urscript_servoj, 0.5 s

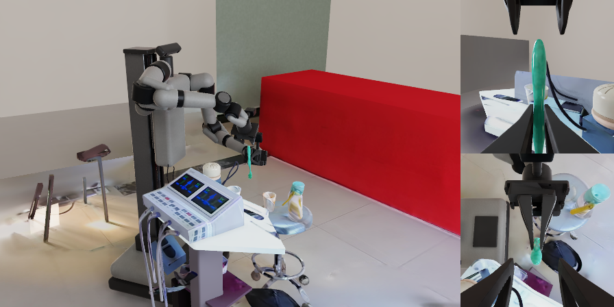R joints -61 70 -57 -118 33 23 -60, 412 -124 419, 0 58 -82, 100 -1 0, 40. L joints 1 20 -27 -99 27 -13 -65, 412 -95 336, -1 -97 25, -100 1 0, 10. Camera 901 -1722 979, -31 89 -34, 94 33 0
servoj([-1.0719, 1.2217, -0.9895, -2.0550, 0.5766, 0.4091, -1.0455]) # right
rq_move(140) # right
servoj([0.0205, 0.3549, -0.4680, -1.7220, 0.4667, -0.2197, -1.1357]) # left
rq_move(227) # left

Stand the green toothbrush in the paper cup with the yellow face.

servoj([-1.0149, 1.1785, -1.0180, -2.0446, 0.5326, 0.4023, -0.9841]) # right
rq_move(151) # right
rq_move(255) # left
